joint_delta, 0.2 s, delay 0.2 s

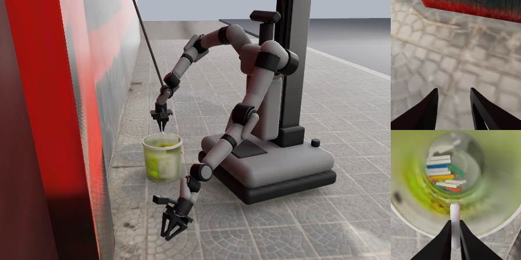R joints -49 68 -69 -113 2 43 -51, 418 -278 240, 0 1 -100, 98 -20 0, 9. L joints -23 1 26 -41 -24 17 -8, 636 374 108, 66 24 -71, 10 -97 -24, 35. Torso joints 33. Base. Camera 986 1393 876, -38 -86 -34, -91 41 0

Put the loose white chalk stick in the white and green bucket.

R556461510574480470523491 L500500500500500500500499 B500500500
